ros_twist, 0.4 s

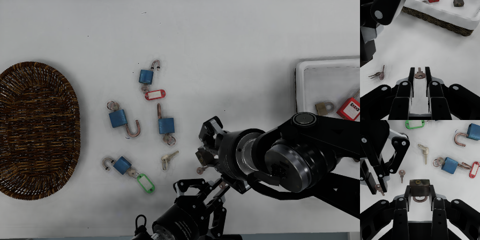R 312 -38 122, 0 34 -94, 86 48 17, 31. L 249 -65 71, 51 -64 -57, -80 -59 -5, 17. Camera 311 5 703, 12 2 -99, 1 -100 -2

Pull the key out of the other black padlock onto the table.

right_twist: {linear: {x: 0.000, y: 0.000, z: 0.000}, angular: {x: 0.00, y: 0.00, z: 0.00}}
right_gripper: {position: 0.000}
left_twist: {linear: {x: 0.029, y: -0.046, z: -0.116}, angular: {x: -0.08, y: 0.08, z: 0.16}}
left_gripper: {position: 0.000}
